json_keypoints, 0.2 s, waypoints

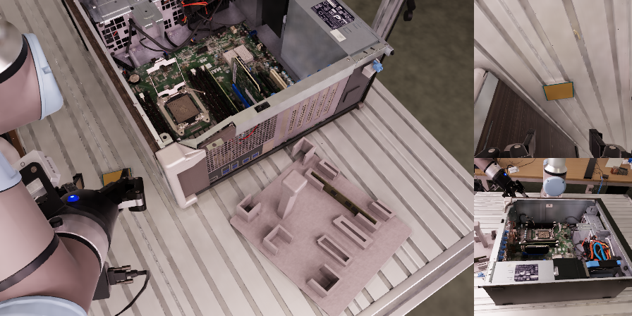R 194 -168 99, 24 69 -68, -92 38 7, 64. Camera 251 -465 617, 24 38 -89, 86 -52 1
{"arm": {"points": [165.0, -251.0, 180.6, 232.8, -183.9, 96.5, 155.2, -151.5, 102.1]}}

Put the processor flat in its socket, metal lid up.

{"arm": {"points": [169.9, -256.1, 118.3, 236.3, -174.1, 47.4, 155.4, -151.3, 47.8]}}
